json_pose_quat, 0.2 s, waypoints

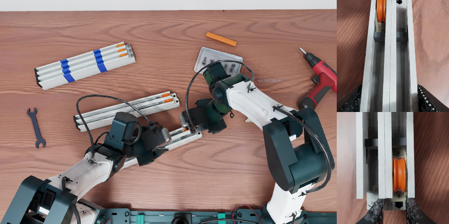R 282 -48 40, -19 44 -88, 93 37 -1, 21. L 229 65 41, 26 -66 -70, -93 -37 0, 42. Camera 21 10 900, 34 4 -94, 1 -100 -4
{"right": {"position": [0.282, -0.048, 0.040], "rotation": [0.207, -0.545, -0.802, -0.134], "gripper": 0.021}, "left": {"position": [0.229, 0.065, 0.041], "rotation": [0.217, 0.764, -0.518, 0.319], "gripper": 0.042}}

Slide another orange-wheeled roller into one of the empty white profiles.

{"right": {"position": [0.298, -0.059, 0.081], "rotation": [0.187, -0.564, -0.790, -0.151], "gripper": 0.020}, "left": {"gripper": 0.000}}
